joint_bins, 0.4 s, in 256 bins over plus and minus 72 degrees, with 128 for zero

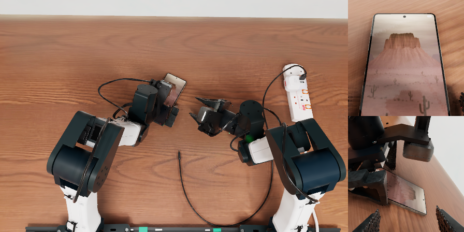R joints 17 114 32 66 -41 -46, 368 -36 95, 53 82 -22, 73 -30 62, 53. L joints -23 116 48 27 5 4, 423 69 15, 66 -35 -67, -48 -88 -1, 103. Camera 25 30 904, 36 0 -93, 1 -100 0

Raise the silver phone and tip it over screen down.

128 128 128 128 128 128 128 128 128 128 128 128 128 255
